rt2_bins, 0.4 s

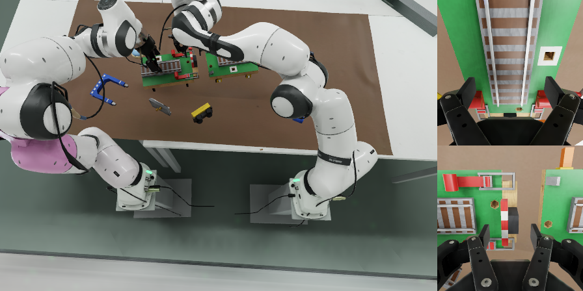R 498 157 150, 0 -1 -100, 22 -98 0, 58. L 464 306 121, 7 -25 -97, 98 22 1, 86. Camera -195 18 1042, 30 1 -95, 5 -100 1

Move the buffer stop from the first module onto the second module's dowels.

0 128 128 110 130 128 126 85 129 124 115 128 128 128 5
